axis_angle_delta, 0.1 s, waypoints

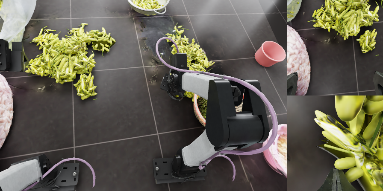R 340 -240 25, 35 -12 -93, -41 -91 -4, 0. L 274 281 305, 44 1 -90, 3 -100 0, 90. Camera -4 -5 719, 40 -14 -91, -6 -99 13

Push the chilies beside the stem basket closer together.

right position: -2.1 -0.4 4.9; rotation: -0.96 -0.01 -0.28 3.1
left position: 0.0 0.0 0.0
